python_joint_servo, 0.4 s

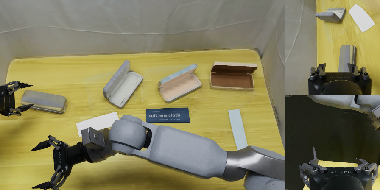R joints -38 68 -27 98 25 -24 -30, 396 211 183, 14 93 -34, 99 -15 -2, 102. L joints 8 -42 42 -65 3 -22 41, 664 181 124, 39 -59 -70, -70 30 -64, 64. Camera 90 0 1012, 44 -16 -88, -35 -94 0
right.servo_j([-0.668, 1.190, -0.471, 1.705, 0.436, -0.420, -0.524])
right.gripper.move(0.102)
left.servo_j([0.143, -0.739, 0.734, -1.136, 0.059, -0.383, 0.719])
left.gripper.move(0.064)

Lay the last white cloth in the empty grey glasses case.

right.servo_j([-0.318, 1.168, -0.775, 1.541, 0.486, -0.478, -0.688])
